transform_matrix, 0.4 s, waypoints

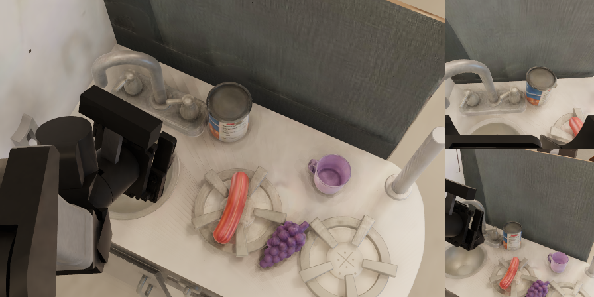R 302 99 107, 86 -5 -50, -5 -100 1, 54. Camera 76 -126 883, 33 17 -93, 46 -89 0
matrix: 0.504 -0.046 0.862 0.302 -0.015 -0.999 -0.045 0.099 0.863 0.010 -0.505 0.107; gripper: 0.054

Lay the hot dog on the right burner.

matrix: 0.732 0.181 0.657 0.244 0.133 -0.983 0.124 -0.039 0.669 -0.004 -0.744 0.107; gripper: 0.053
